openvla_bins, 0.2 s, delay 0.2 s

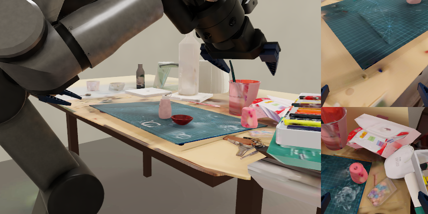R 195 -81 613, 55 42 72, 75 13 -65, 101. L -304 -22 958, 94 34 3, -5 22 -98, 101. Camera 222, 0 -98 -22

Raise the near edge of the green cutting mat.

115 134 138 130 111 126 255 128 128 128 128 128 128 255
